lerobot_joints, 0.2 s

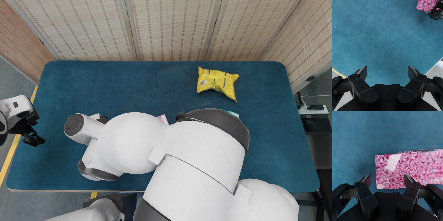R joints 50 28 7 -122 -12 147 2, 303 219 35, 2 -7 -100, 34 -94 7, 68. L joints 13 -18 21 -154 10 137 36, 327 469 192, 0 0 -100, -82 -58 0, 84. Camera 125 -34 867, 38 0 -93, -4 -100 -1
{"right_j1.pos": 50.3, "right_j2.pos": 28.1, "right_j3.pos": 7.0, "right_j4.pos": -122.1, "right_j5.pos": -12.0, "right_j6.pos": 146.7, "right_j7.pos": 2.2, "right_grip.pos": 80, "left_j1.pos": 13.1, "left_j2.pos": -18.5, "left_j3.pos": 21.5, "left_j4.pos": -154.4, "left_j5.pos": 10.3, "left_j6.pos": 136.7, "left_j7.pos": 35.9, "left_grip.pos": 98}

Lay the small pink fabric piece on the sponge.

{"right_j1.pos": 50.7, "right_j2.pos": 28.4, "right_j3.pos": 6.8, "right_j4.pos": -121.8, "right_j5.pos": -12.4, "right_j6.pos": 146.6, "right_j7.pos": 2.7, "right_grip.pos": 80, "left_j1.pos": 13.0, "left_j2.pos": -18.3, "left_j3.pos": 21.7, "left_j4.pos": -154.2, "left_j5.pos": 10.0, "left_j6.pos": 136.7, "left_j7.pos": 36.2, "left_grip.pos": 98}
